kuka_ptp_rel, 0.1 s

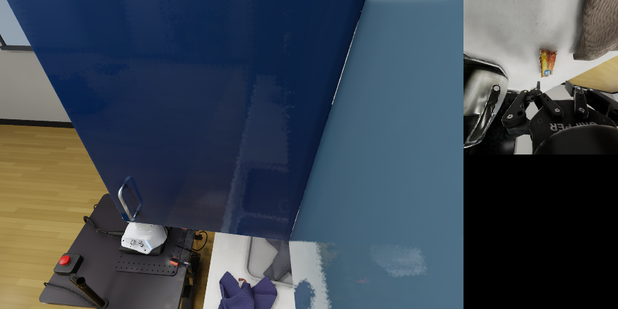R joints 21 40 14 -97 45 129 -120, 496 481 86, -32 59 -74, -89 -46 1, 65. Camera 454 -594 1111, -6 75 -65, 100 8 0

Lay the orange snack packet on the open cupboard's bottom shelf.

PTP_REL {A1 0.28, A2 1.20, A3 0.08, A4 0.50, A5 0.10, A6 0.73, A7 -0.45}
GRIP(64.8)
